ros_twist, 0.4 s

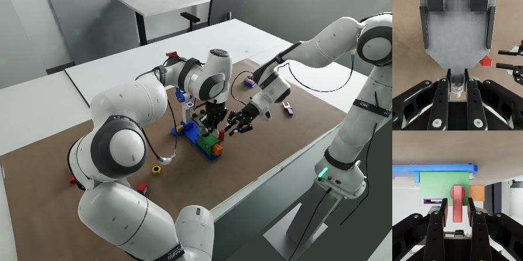R 369 -69 82, -1 92 -38, -100 -1 1, 31. L 364 37 164, 2 1 -100, 1 -100 -1, 21. Camera -175 522 868, 57 -42 -70, -59 -81 0

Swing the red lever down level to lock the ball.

right_twist: {linear: {x: 0.000, y: 0.000, z: 0.000}, angular: {x: 0.00, y: 0.00, z: 0.00}}
right_gripper: {position: 0.031}
left_twist: {linear: {x: 0.000, y: 0.001, z: -0.010}, angular: {x: 0.00, y: 0.00, z: 0.00}}
left_gripper: {position: 0.000}
